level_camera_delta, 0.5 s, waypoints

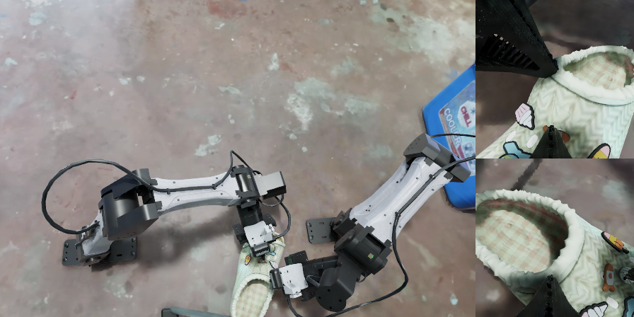R 126 778 -26, -73 67 -16, -23 -3 97, 0. L 96 780 33, 29 49 -82, -95 2 -33, 0. Camera 883, 4 93 35, 100 -4 0

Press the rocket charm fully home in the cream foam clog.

R499499498499499501500 L500503500499499501500
